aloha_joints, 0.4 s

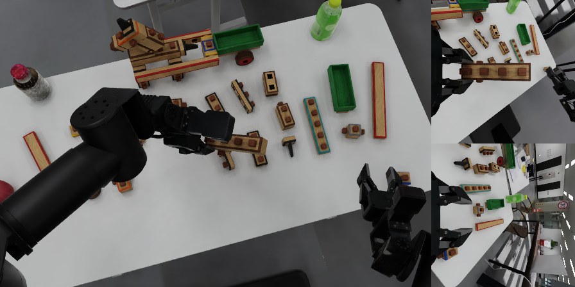R joints 16 -69 48 -120 -56 -29 -65, 337 -365 128, 84 -34 -43, -38 -93 -1, 50. L joints -85 30 -102 -85 30 15 -55, 484 -1 212, -9 -47 -88, -89 43 -14, 31. Camera 239 46 1045, 27 -7 -96, -25 -97 0
[-1.489, 0.521, -1.779, -1.484, 0.531, 0.267, -0.951, 0.29, 0.283, -1.209, 0.831, -2.087, -0.986, -0.505, -1.136, 0.47]

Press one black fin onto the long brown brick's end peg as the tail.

[-1.486, 0.524, -1.717, -1.545, 0.650, 0.429, -0.868, 0.00, 0.196, -1.070, 0.844, -2.096, -0.805, -0.366, -1.254, 0.47]
